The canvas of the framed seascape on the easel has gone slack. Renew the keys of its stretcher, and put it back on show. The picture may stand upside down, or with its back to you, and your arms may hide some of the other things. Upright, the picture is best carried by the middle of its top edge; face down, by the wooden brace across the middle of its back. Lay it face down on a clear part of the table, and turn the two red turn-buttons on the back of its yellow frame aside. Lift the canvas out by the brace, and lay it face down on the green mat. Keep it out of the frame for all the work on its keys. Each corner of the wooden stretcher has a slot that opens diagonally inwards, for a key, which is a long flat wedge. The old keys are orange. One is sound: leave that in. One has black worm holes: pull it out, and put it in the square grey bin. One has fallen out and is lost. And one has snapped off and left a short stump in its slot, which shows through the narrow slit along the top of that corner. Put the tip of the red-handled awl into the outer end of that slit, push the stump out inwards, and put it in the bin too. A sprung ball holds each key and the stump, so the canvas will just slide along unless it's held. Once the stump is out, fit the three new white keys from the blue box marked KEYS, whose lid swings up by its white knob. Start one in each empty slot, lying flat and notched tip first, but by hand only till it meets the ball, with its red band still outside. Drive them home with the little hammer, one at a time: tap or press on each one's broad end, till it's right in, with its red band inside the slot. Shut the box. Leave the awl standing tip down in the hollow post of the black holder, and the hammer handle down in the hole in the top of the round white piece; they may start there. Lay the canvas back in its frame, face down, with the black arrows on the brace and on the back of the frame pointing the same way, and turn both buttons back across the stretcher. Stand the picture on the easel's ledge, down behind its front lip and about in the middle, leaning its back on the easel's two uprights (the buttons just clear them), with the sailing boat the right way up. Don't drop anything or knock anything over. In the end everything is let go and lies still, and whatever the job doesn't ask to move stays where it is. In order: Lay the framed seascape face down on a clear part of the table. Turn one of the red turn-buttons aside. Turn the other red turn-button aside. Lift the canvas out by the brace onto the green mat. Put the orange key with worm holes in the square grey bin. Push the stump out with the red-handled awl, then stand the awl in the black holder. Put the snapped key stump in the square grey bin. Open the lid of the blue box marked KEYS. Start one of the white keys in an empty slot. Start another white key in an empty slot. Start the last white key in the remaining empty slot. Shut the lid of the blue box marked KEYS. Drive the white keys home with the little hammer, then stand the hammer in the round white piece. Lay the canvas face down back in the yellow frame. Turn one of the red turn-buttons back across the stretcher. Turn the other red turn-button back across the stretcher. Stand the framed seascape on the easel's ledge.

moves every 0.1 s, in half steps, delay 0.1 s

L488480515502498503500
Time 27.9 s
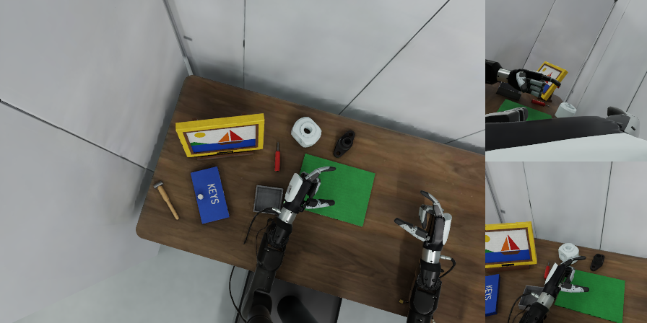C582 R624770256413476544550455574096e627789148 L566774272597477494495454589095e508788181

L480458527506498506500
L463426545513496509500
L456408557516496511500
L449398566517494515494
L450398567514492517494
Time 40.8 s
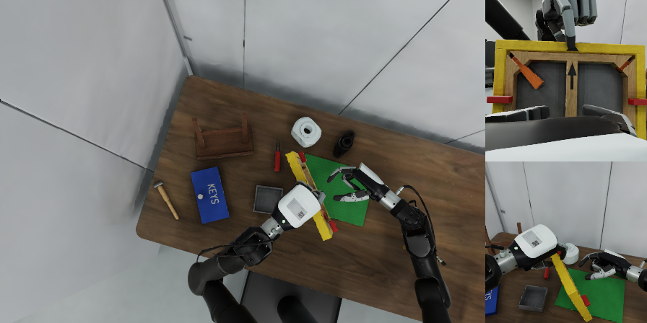C582 R566768270407495465465498594040e634766195 L544749263536591518584459536025e471767205

R488496508 L505488497e490492504
R491496501 L503488498
R494498499 L503490498
R496500498 L504488500
R496500498 L503488498
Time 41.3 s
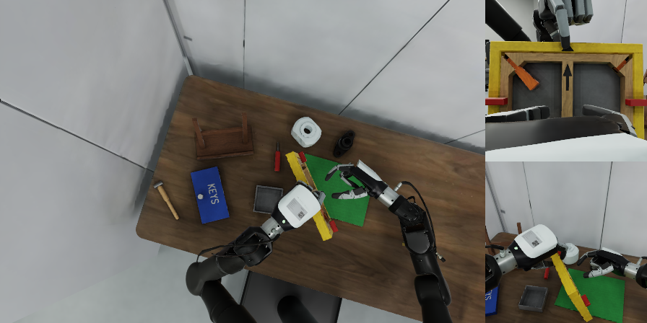C582 R565768271407496463463500593040e633764197 L544749263536591518584459535025e470766205

R495498496 L503488498
R495498496 L506488498
R496498498 L506488498
R496500498 L506488498
R496500498 L506488498
L506488498
R497498499 L503490498
L502492499
L500496500
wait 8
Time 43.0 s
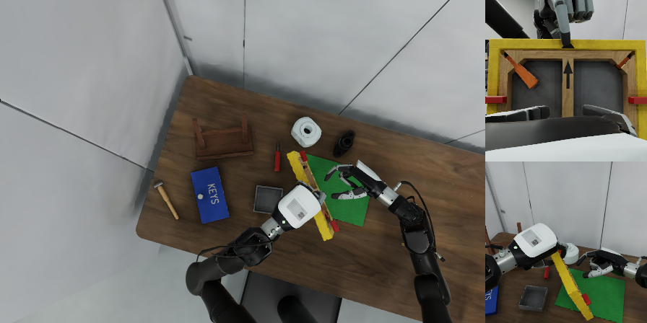C582 R564768271407496463463499593040e632764198 L544747263538591520584458535025e470766205

R488502496505500490500
R475502495509500480500
R466498491511498472500
R460494490512498471500
R471492492510498482500
R476496492507498488500
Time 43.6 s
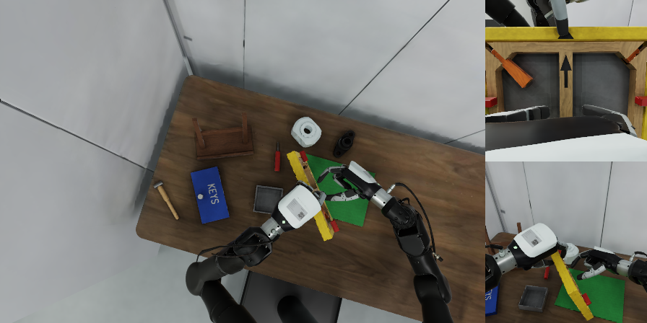C582 R558768270409515462462500592040e632762199 L544747263538591520584458534025e470766205

R482502495504500491500
R483504496505502492500
R482502495
R484504494
R487506491
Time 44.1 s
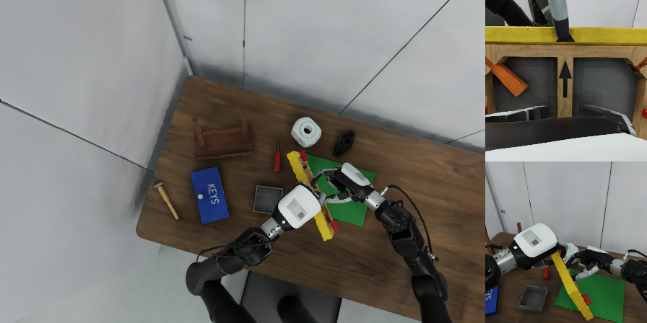C582 R554768268410521462461499592040e630762200 L544747263538591520584458534025e470766205

R492508495
R495510496497502499481
R497510499497502499481
R498508501499502498475
R500506500500500500483
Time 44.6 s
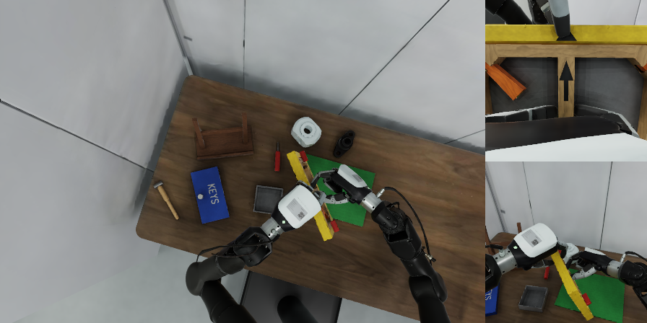C582 R552769267410521462461500592019e629762200 L544747263538590520584458534025e470766205

R501504502500500500488
R501506502500502500488
R501506502499502498488e492506495
R501504502
hold
